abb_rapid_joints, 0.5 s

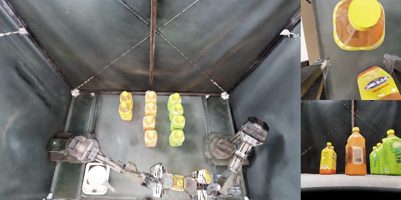R joints 58 -13 32 -30 60 78, -223 -219 183, 5 47 -88, 99 -13 -1, 69. L joints -24 26 -9 27 32 -37, -205 -112 169, -6 -71 -70, 100 -9 0, 69. Camera -214 13 1251, 43 -1 -90, 1 -100 2
T_ROB_R: MoveAbsJ [58.0,-12.9,31.9,-29.9,59.6,78.1], vmax, fine, tool0;
T_ROB_R: g_MoveTo 68.6;
T_ROB_L: MoveAbsJ [-23.5,26.0,-9.4,27.2,32.1,-37.1], vmax, fine, tool0;
T_ROB_L: g_MoveTo 68.6;

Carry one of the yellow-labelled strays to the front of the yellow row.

T_ROB_R: MoveAbsJ [55.9,-7.7,38.4,-33.7,49.5,83.7], vmax, fine, tool0;
T_ROB_L: MoveAbsJ [-22.8,31.0,-6.8,34.1,25.4,-44.7], vmax, fine, tool0;
